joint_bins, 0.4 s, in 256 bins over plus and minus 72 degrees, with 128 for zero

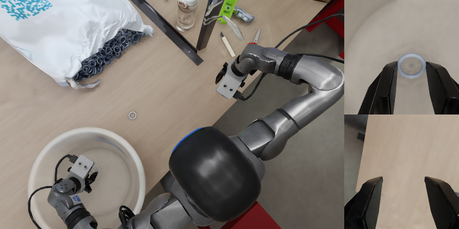R joints 24 -98 -11 -20 18 -14 58, 163 -223 134, -1 33 -94, 94 32 10, 41. L joints -25 78 -32 23 -20 2 -63, 227 290 46, 10 -38 -92, -93 -36 5, 28. Camera 101 42 923, 12 -10 -99, -63 -77 0

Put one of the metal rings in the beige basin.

128 128 128 128 128 128 128 130 128 122 126 133 132 126 133 0
